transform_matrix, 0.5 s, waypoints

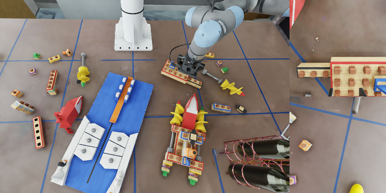R 385 -790 211, -4 -6 -100, 22 -97 5, 88. L 356 298 105, -23 13 -97, -49 -87 0, 53. Camera 795 8 705, -42 7 -91, 6 100 5
right matrix: 0.975 0.220 -0.042 0.385 0.217 -0.975 -0.057 -0.790 -0.053 0.046 -0.998 0.211; gripper: 0.088
left matrix: 0.839 -0.494 -0.228 0.356 -0.478 -0.869 0.125 0.298 -0.260 0.004 -0.966 0.105; gripper: 0.053

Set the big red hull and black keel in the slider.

left matrix: 0.841 -0.491 -0.227 0.352 -0.474 -0.871 0.128 0.300 -0.261 0.000 -0.965 0.079
